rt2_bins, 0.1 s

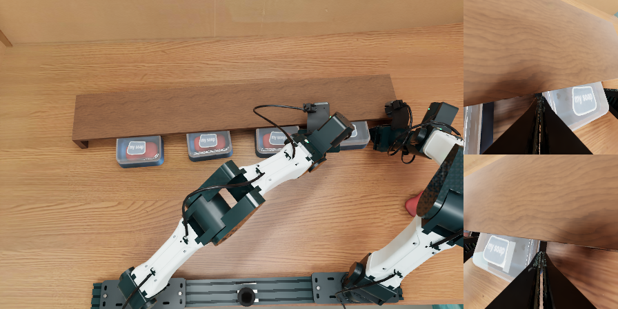R 400 -360 31, 54 39 -75, 18 -92 -35, 0. L 402 -223 38, 59 -36 -73, -13 -93 36, 0. Camera 20 36 903, 35 -1 -94, -3 -100 -1

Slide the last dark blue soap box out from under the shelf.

0 122 127 130 127 127 128 255 125 132 129 129 128 132 255
